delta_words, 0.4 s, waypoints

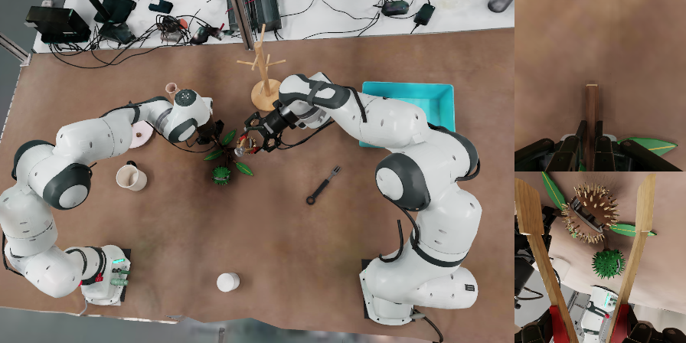R -180 1073 418, -79 50 -37, 58 39 -72, 74. L -351 1228 506, 1 100 0, 77 -1 64, 13. Camera 1247, -13 95 28, 99 14 0

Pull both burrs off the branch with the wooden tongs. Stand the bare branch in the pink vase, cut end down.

R left 26 down 26 near 15 tipaway 3 ccw 3 close 1 L down 1 near 2 tipaway 0 close 13
